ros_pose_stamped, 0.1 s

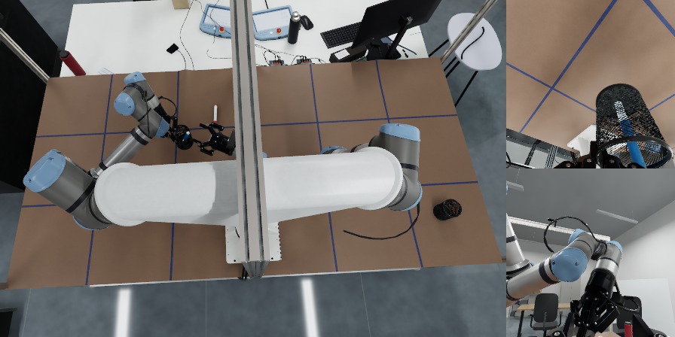R 397 212 361, 37 89 28, 92 -38 0, 76. L 410 332 292, -49 -33 -81, 57 -82 0, 9. Camera -250 -5 1615, 35 -1 -94, -6 -100 -1
right_pose: {position: {x: 0.3972, y: 0.2115, z: 0.3609}, orientation: {x: -0.500, y: -0.333, z: -0.663, w: 0.446}}
right_gripper: {position: 0.0758}
left_pose: {position: {x: 0.4102, y: 0.3320, z: 0.2917}, orientation: {x: 0.908, y: 0.284, z: -0.296, w: 0.090}}
left_gripper: {position: 0.0089}

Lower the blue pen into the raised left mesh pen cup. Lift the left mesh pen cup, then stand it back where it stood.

right_pose: {position: {x: 0.3795, y: 0.1703, z: 0.3823}, orientation: {x: -0.501, y: -0.333, z: -0.663, w: 0.446}}
right_gripper: {position: 0.0874}
left_pose: {position: {x: 0.3998, y: 0.3536, z: 0.2874}, orientation: {x: 0.911, y: 0.273, z: -0.297, w: 0.087}}
left_gripper: {position: 0.0000}
